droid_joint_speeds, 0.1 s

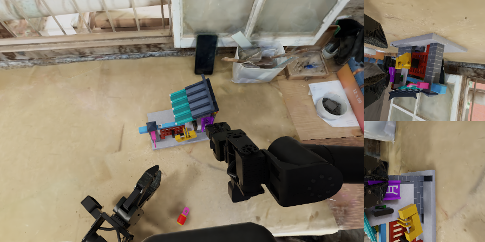R joints -66 -58 74 -146 59 -13 86, 400 -99 132, 68 9 -72, -13 99 1, 3. L joints 44 66 -28 -147 118 -24 -17, 282 78 81, 79 -61 -10, 17 5 98, 45. Camera 164 16 718, 40 -3 -91, -7 -100 0

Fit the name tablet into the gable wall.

[0.06, -0.01, 0.05, -0.04, 0.21, 0.02, 0.00, 1.00, 0.00, 0.00, 0.00, 0.00, 0.00, 0.00, 0.00, 0.52]
